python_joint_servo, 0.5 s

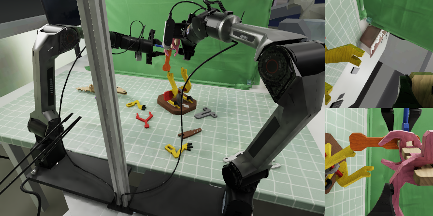R joints 40 77 -72 -21 29 -56, 349 -57 333, 79 42 -45, 48 4 88, 65. L joints -11 107 -84 -88 40 -14, 491 50 253, 58 -76 -29, 47 2 88, 24. Camera -390 -207 531, 81 25 -54, 29 -96 0
right.servo_j([0.691, 1.342, -1.258, -0.362, 0.504, -0.970])
right.gripper.move(0.065)
left.servo_j([-0.201, 1.874, -1.467, -1.534, 0.706, -0.241])
left.gripper.move(0.024)

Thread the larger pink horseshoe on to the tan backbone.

right.servo_j([0.691, 1.347, -1.255, -0.363, 0.507, -0.973])
right.gripper.move(0.024)
left.servo_j([-0.210, 1.866, -1.455, -1.548, 0.685, -0.241])
left.gripper.move(0.000)
